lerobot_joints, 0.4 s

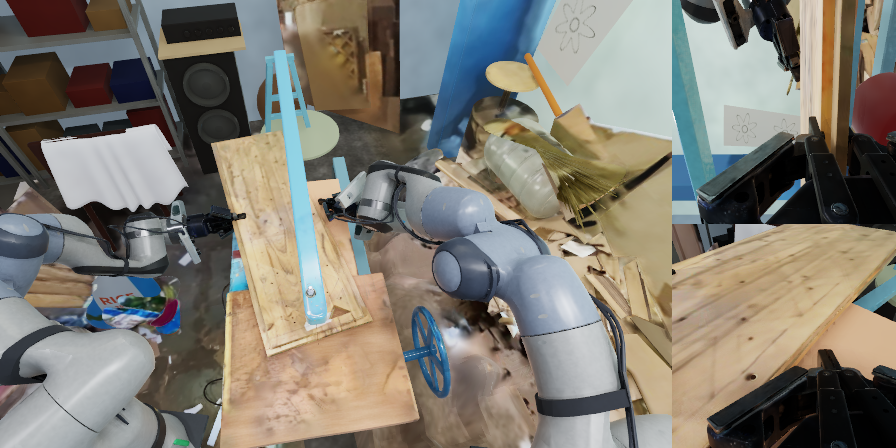R joints 20 68 16 -65 110 154 38, 729 117 14, 45 82 -36, 88 -48 1, 0. L joints -120 -78 135 -95 -47 119 54, 641 357 6, 33 -94 0, 0 0 -100, 15. Camera -111 -18 940, 63 7 -77, 11 -99 0
{"right_j1.pos": 20.4, "right_j2.pos": 68.3, "right_j3.pos": 15.9, "right_j4.pos": -65.3, "right_j5.pos": 110.4, "right_j6.pos": 153.7, "right_j7.pos": 38.3, "right_grip.pos": 0, "left_j1.pos": -119.7, "left_j2.pos": -77.9, "left_j3.pos": 134.8, "left_j4.pos": -94.7, "left_j5.pos": -46.8, "left_j6.pos": 119.5, "left_j7.pos": 54.2, "left_grip.pos": 17}

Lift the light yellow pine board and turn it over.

{"right_j1.pos": 15.3, "right_j2.pos": 57.0, "right_j3.pos": 17.1, "right_j4.pos": -81.3, "right_j5.pos": 110.7, "right_j6.pos": 150.8, "right_j7.pos": 32.8, "right_grip.pos": 0, "left_j1.pos": -117.8, "left_j2.pos": -75.6, "left_j3.pos": 133.3, "left_j4.pos": -89.9, "left_j5.pos": -46.3, "left_j6.pos": 110.4, "left_j7.pos": 47.2, "left_grip.pos": 0}
